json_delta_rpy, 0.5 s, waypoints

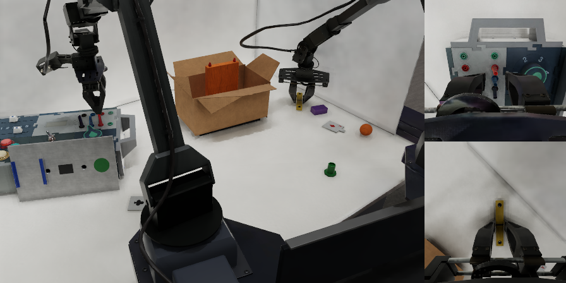R 499 -273 16, 21 -15 -97, -58 -82 0, 18. L 465 350 143, -1 0 -100, -98 21 1, 28. Camera -395 415 586, 76 -33 -56, -39 -92 0

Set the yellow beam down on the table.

{"right": {"position": {"x": -40.7, "y": 6.4, "z": 40.0}, "rotation": {"roll": -0.2, "pitch": -0.1, "yaw": 0.9}, "grip": 0.07}, "left": {"position": {"x": -0.5, "y": 0.3, "z": -0.3}, "rotation": {"roll": -0.5, "pitch": -0.5, "yaw": -0.6}}}
